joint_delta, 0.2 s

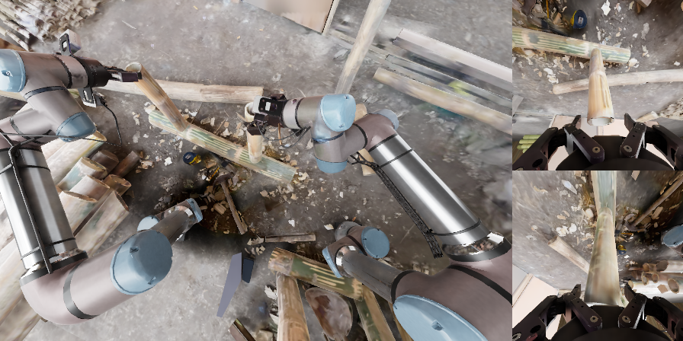R joints 120 -93 97 -140 -68 -19, 415 45 446, 38 66 -65, -86 50 1, 88. L joints -60 -72 -100 -61 63 34, 545 486 477, 69 -14 -71, 21 98 1, 88. Camera 82 7 969, 25 3 -97, 5 -100 -2

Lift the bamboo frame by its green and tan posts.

L465462476575520467500
